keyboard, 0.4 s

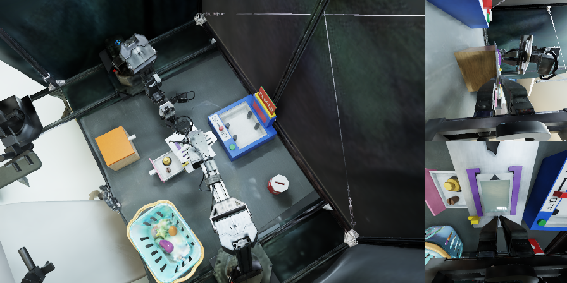R -51 1085 283, -2 100 1, 82 1 57, 0. L -130 1099 381, 59 0 -81, 0 -100 0, 4. Camera 1193, 0 95 30, 100 0 0

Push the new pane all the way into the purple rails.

R> r1 s2 L> x4
